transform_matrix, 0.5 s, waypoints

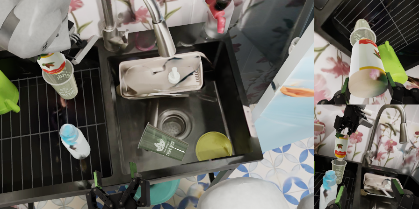R 278 54 347, 100 0 1, -1 -94 34, 88. L 613 190 385, 19 28 -94, -82 57 0, 69. Camera 70 -13 1226, 37 -6 -93, -17 -99 0
right matrix: -0.011 -0.005 1.000 0.278 0.342 -0.940 -0.001 0.054 0.940 0.342 0.012 0.347; gripper: 0.088
left matrix: -0.534 -0.823 0.191 0.613 -0.775 0.567 0.277 0.190 -0.336 0.000 -0.942 0.385; gripper: 0.069

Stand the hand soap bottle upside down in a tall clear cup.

right matrix: -0.010 -0.005 1.000 0.278 0.342 -0.940 -0.001 0.054 0.940 0.342 0.011 0.347
left matrix: -0.539 -0.820 0.191 0.619 -0.770 0.572 0.283 0.191 -0.341 0.005 -0.940 0.381; gripper: 0.029
